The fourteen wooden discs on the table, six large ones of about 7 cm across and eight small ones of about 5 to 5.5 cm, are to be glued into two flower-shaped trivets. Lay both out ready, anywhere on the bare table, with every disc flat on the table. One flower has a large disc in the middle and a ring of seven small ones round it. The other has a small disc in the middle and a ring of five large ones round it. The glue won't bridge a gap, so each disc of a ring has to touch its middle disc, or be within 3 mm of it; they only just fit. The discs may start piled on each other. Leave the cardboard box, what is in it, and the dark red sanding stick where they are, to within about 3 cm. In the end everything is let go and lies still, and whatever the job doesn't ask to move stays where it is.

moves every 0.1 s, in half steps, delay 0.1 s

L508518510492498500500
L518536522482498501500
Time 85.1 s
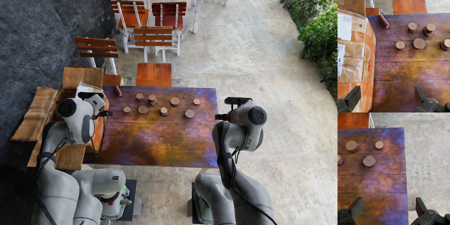C560 R583731373503589546600499496088e559680224 L411732379502590544600499496088e421680229

L530558534477496502500
L542570549473492501500
L548568560476492499500
L550568567478492498500
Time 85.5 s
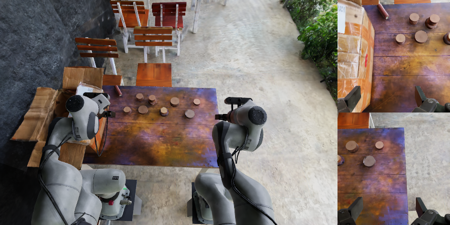C560 R583731373503589546600499496088e559680224 L414740380500593535600501498088e421673236

L552568569480492498500
L552568569480492496500
L544552557484494497500
L544552557484494497500
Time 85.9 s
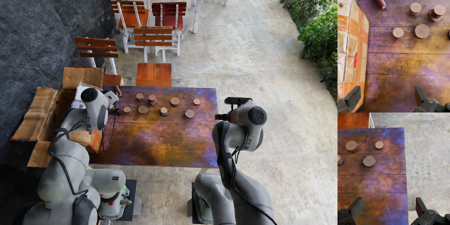C560 R583731373503589546600499496088e559680224 L419752387499597526600501501088e422662252

L546554560484492497500
L551560563484492497500
L544550555488492498500
L546556558487494495500
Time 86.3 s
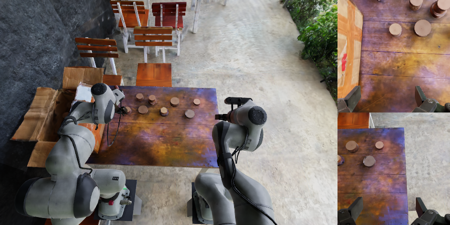C560 R583731373503589546600499496088e559680224 L424760393498598518600501503088e422656267

L548560560485492495500
L551566563485492495500
L546554556486492497500
L548558558486492497500
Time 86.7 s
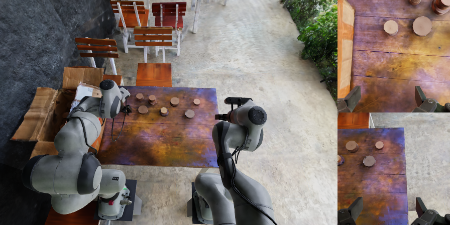C560 R583731373503589546600499496088e559680224 L429771399499600509600501506088e423653285

L550562560486492497500
L551566565484492497500
L542556557488492498500
L544560559492492499500
